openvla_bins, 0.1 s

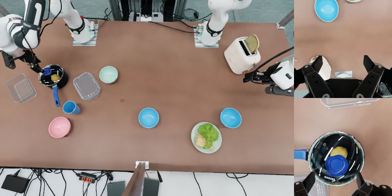R -684 -201 959, 1 30 96, -49 -83 26, 81. L 498 -77 696, -6 15 99, -99 -9 -4, 89. Camera 1036, 0 -32 -95

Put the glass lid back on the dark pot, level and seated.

128 129 129 128 128 128 229 128 128 128 128 128 128 255
